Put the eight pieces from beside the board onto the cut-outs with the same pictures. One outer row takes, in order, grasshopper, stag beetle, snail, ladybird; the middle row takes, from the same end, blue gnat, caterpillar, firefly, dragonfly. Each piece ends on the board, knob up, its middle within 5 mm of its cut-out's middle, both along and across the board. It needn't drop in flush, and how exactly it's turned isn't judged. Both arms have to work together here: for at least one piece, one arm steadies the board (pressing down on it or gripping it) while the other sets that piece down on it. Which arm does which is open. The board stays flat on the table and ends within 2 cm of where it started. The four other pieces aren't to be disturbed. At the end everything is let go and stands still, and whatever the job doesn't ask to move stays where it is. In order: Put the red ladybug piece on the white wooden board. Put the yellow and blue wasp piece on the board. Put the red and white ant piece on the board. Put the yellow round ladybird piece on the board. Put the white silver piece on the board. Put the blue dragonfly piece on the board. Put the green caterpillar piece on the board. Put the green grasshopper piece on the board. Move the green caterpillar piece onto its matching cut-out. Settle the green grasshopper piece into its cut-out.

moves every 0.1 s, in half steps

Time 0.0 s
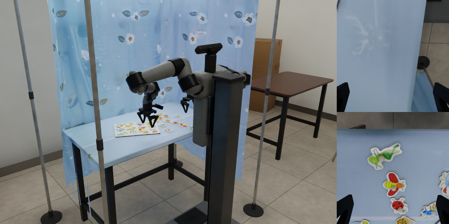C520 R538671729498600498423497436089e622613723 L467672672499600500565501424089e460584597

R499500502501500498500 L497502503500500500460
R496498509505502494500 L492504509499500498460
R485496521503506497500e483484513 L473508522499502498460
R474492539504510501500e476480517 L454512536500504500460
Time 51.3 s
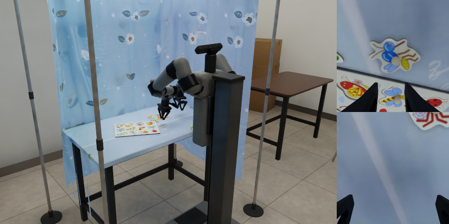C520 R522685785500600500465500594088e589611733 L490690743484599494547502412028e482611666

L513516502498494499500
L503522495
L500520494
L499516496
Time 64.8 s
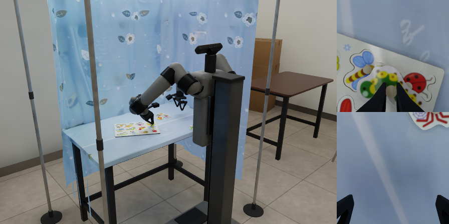C520 R522685785500600500465500594088e589611733 L473690717546586523542501409010e460622620

L476502338497592503500
L480506366497576503500
L479510392497560503500
L486510431499538502500
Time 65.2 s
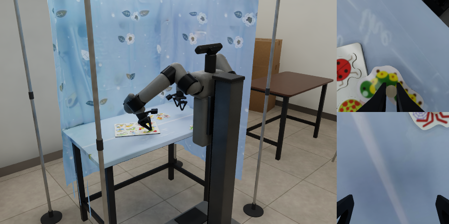C520 R522685785500600500465500594088e589611733 L471690694550587498492502400010e458616612

L489512462499520502500
L494518481498508501500
L497524490e499498511
L498520494e499494513
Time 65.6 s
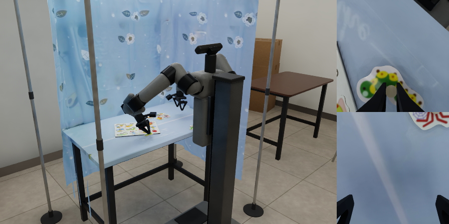C520 R522685785500600500465500594088e589611733 L469695689549587493487499401010e458615611

L502514501
L500504506
L502502506
hold
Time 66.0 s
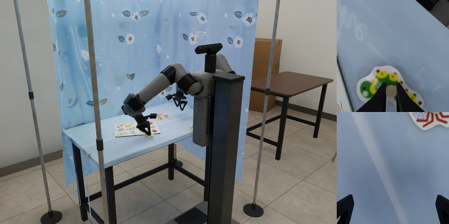C520 R522685785500600500465500594088e589611733 L469696689549587493486499401010e458616613

hold
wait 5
L500504500
L500508500
L500514500
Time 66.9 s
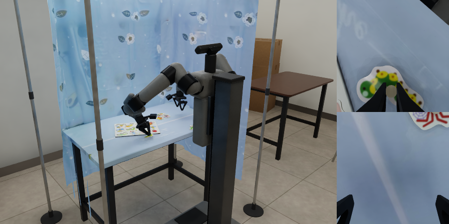C520 R522685785500600500465500594088e589611733 L469697689549587493486500401010e458616613

L501520502
L502522499
L504518499
L504510499
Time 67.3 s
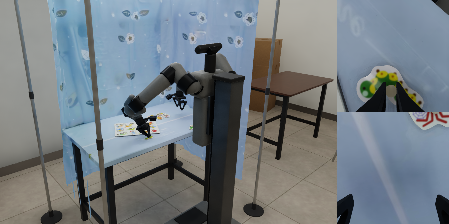C520 R522685785500600500465500594088e589611733 L469700689549587493486500401010e459618614

L502506499e498494509
L502504499500500500519e498492507
L501502498498500501519
L501502498498500499513
